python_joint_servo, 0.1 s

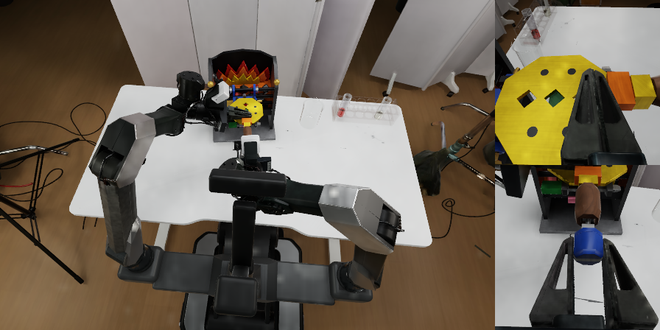R joints 72 108 -77 10 -57 35, 256 11 259, 93 12 -34, 14 -99 1, 22. L joints -22 114 -75 -15 -56 22, 371 27 265, 15 -96 -23, -99 -14 -5, 0. Camera -163 -15 902, 50 3 -87, 8 -100 1
right.servo_j([1.255, 1.880, -1.352, 0.175, -0.995, 0.615])
right.gripper.move(0.022)
left.servo_j([-0.390, 1.989, -1.316, -0.259, -0.983, 0.386])
left.gripper.move(0.000)

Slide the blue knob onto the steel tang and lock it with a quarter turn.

right.servo_j([1.242, 1.886, -1.357, 0.158, -0.987, 0.604])
right.gripper.move(0.000)
